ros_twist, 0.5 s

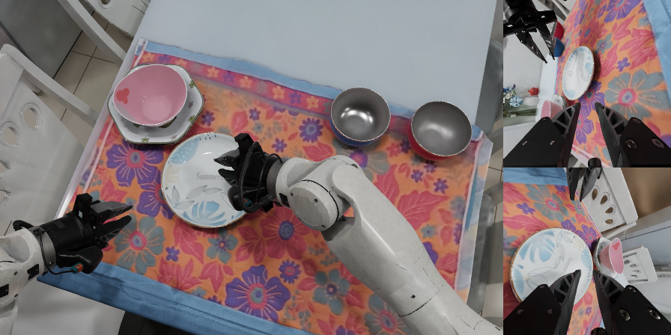R 431 96 124, 18 74 -65, 56 47 69, 23. L 302 257 89, 62 -47 -63, -69 6 -72, 25. Camera 164 -27 942, 32 9 -94, 26 -96 0

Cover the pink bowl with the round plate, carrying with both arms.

right_twist: {linear: {x: -0.059, y: -0.170, z: -0.097}, angular: {x: -0.15, y: -0.56, z: 0.58}}
right_gripper: {position: 0.024}
left_twist: {linear: {x: 0.045, y: -0.066, z: -0.050}, angular: {x: 0.48, y: -0.26, z: -0.59}}
left_gripper: {position: 0.024}
